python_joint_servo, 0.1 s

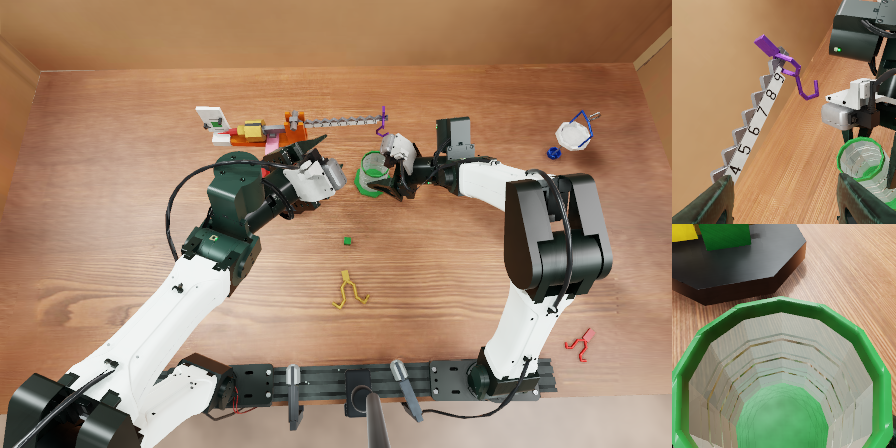R joints 7 122 67 -2 -52 -50, 430 -67 50, 24 82 -51, 96 -29 -1, 63. L joints -23 76 42 19 23 43, 362 36 251, 69 -69 -23, -66 -47 -58, 51. Camera 61 25 785, 32 0 -95, -2 -100 -1
right.servo_j([0.130, 2.130, 1.177, -0.042, -0.916, -0.872])
right.gripper.move(0.063)
left.servo_j([-0.396, 1.329, 0.734, 0.337, 0.399, 0.746])
left.gripper.move(0.051)

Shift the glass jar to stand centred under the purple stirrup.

right.servo_j([0.132, 2.101, 1.151, -0.042, -0.915, -0.869])
right.gripper.move(0.049)
